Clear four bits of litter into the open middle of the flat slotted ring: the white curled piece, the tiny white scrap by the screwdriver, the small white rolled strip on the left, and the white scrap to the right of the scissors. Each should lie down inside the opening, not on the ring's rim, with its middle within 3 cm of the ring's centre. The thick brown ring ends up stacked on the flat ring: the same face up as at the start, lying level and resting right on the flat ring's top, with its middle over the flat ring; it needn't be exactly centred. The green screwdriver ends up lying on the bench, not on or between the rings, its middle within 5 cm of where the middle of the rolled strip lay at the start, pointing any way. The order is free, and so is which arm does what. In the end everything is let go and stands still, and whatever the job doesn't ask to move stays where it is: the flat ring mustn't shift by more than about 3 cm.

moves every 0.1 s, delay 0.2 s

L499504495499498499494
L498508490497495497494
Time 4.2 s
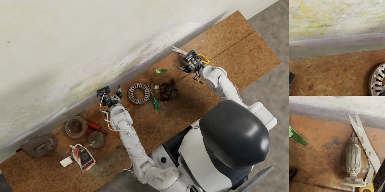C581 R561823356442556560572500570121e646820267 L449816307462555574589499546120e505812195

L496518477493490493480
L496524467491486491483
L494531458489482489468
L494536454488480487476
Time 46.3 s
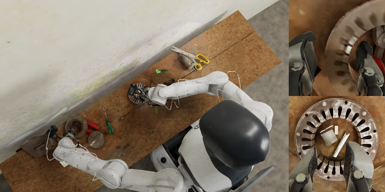C581 R494845307449584518534500594034e604793312 L385858245480591537561482577042e468776197

R563490524502507503500e565508508 L499500499500499500468
R566493524501507503500e569508501 L499500500500499500468
R566493523500508503500 L499500499500499500468
R563493522501508502500 L500498499
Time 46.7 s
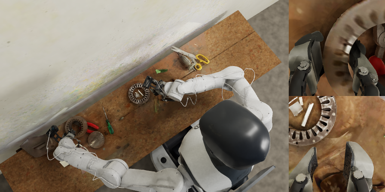C581 R517838317448582526543499590034e625793318 L385859245481591537562482577032e468776197

R560493521501507502500 L500495500
R550495517500506502505e552493487 L500487500
R541497515501505501505e542495486 L499480501
R527499508500503500500 L496473503
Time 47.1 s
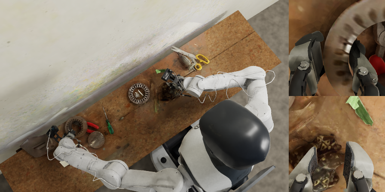C581 R541834327448579532552500585035e650790318 L386858244481592535561483578031e468777195

R518500504500502500500 L495470504
R507500502 L496473504
R503501500 L496477504
L496484503
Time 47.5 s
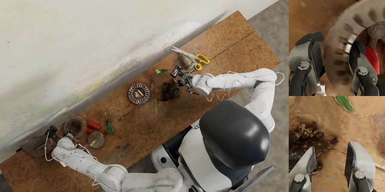C581 R551833330448578535556500583038e661788314 L386851244481592534561483578031e467777190

L496489503
L496492503
L496492503
L496492503
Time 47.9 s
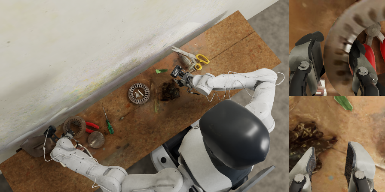C581 R551833330448578535556500583038e662788314 L386848244481592535561483577031e467776188

L496492504
L496492504
L496491504
L497491505
L497491505
L496492504
L496492503
L496492503
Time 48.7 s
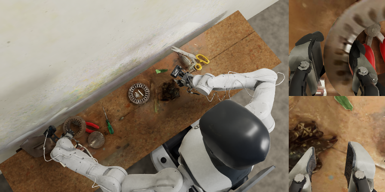C581 R551833330448578535556500583038e662788314 L386848244481592535561483577031e467776188

L497492504
L497492504
L496492504
L496491504
